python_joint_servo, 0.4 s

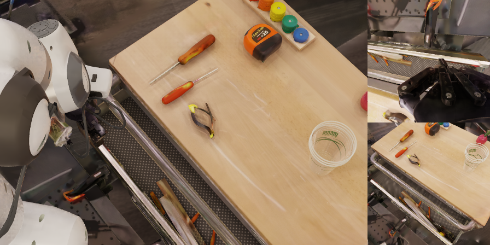R joints 42 -3 0 -162 -26 144 60, 247 178 -7, 1 -32 -95, -7 94 -32, 0. Camera 73 -373 1231, 26 34 -90, 80 -61 0
arm.servo_j([0.736, -0.060, -0.002, -2.830, -0.446, 2.522, 1.043])
arm.gripper.move(0.000)

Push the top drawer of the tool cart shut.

arm.servo_j([0.788, 0.130, 0.058, -2.823, -0.905, 2.653, 1.644])
